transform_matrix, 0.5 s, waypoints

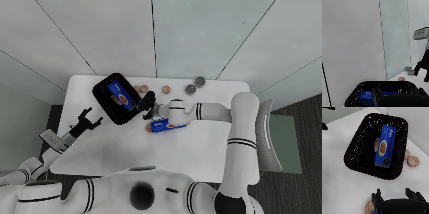R 334 25 127, 22 40 -89, 85 -53 -3, 61. L 291 282 205, 78 -60 -14, -62 -78 -10, 62. Camera 122 -55 958, 28 2 -96, 3 -100 -1
right matrix: 0.479 0.851 0.216 0.334 0.750 -0.525 0.403 0.025 0.456 -0.031 -0.889 0.127; gripper: 0.061
left matrix: 0.047 -0.619 0.784 0.291 -0.170 -0.778 -0.604 0.282 0.984 -0.105 -0.142 0.205; gripper: 0.062

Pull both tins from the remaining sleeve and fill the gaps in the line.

right matrix: 0.358 0.921 0.154 0.327 0.807 -0.388 0.445 -0.029 0.470 -0.035 -0.882 0.116; gripper: 0.062
left matrix: 0.133 -0.746 0.653 0.268 -0.328 -0.654 -0.681 0.229 0.935 -0.123 -0.331 0.178
